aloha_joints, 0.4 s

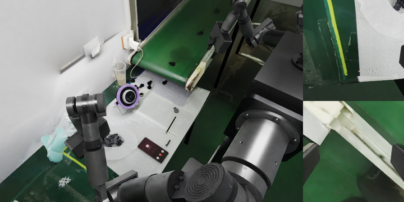R joints 148 -50 -108 -113 65 135 -7, 388 -407 275, 24 -1 -97, 72 -67 18, 59. L joints -123 -75 114 -114 -37 134 -40, 458 417 237, 2 -2 -100, -3 -100 1, 80. Camera 63 534 969, 41 -49 -77, -77 -63 -1
[-2.153, -1.310, 1.996, -1.995, -0.642, 2.331, -0.695, 1.00, 2.587, -0.878, -1.886, -1.979, 1.136, 2.352, -0.115, 0.73]

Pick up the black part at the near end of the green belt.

[-2.147, -1.306, 1.991, -2.001, -0.644, 2.332, -0.692, 1.00, 2.849, -1.068, -2.215, -1.636, 1.100, 2.293, -0.448, 0.71]
